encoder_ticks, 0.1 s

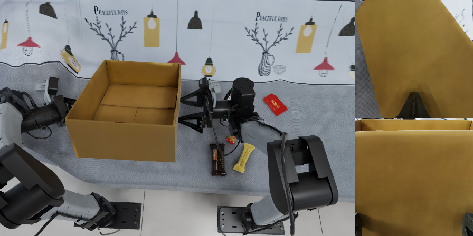R joints 11 102 44 36 -78 6, 316 0 150, -1 100 -8, 88 -3 -48, 94. L joints 40 99 71 -69 63 24, 317 297 161, 52 -72 -45, 3 -51 86, 0. Camera 52 8 806, 34 1 -94, 4 -100 0
2177,3214,2545,2453,1157,2114,94,2497,3175,2853,1261,2767,2324,0

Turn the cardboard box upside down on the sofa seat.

2207,3178,2519,2678,1179,2405,93,2475,3146,2848,1187,2866,2293,0
